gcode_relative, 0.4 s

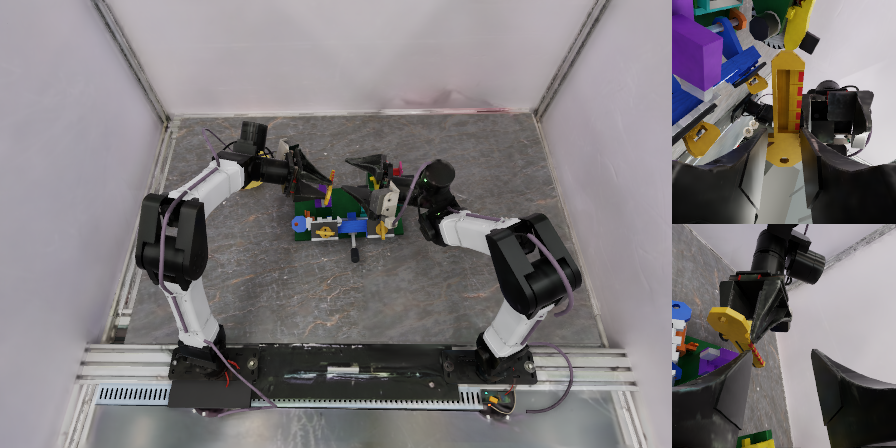R 357 3 233, 15 99 7, 53 -14 83, 60. L 362 60 183, 8 -92 -37, 38 -32 87, 31. Camera -160 0 962, 48 4 -88, 2 -100 -3

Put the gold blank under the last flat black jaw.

T1 G91 G1 X0.0 Y0.0 Z0.0 A0.0 B0.0 C0.0 S59.1
T2 G91 G1 X14.9 Y-0.7 Z4.0 A-3.2 B5.5 C1.3 S0.0
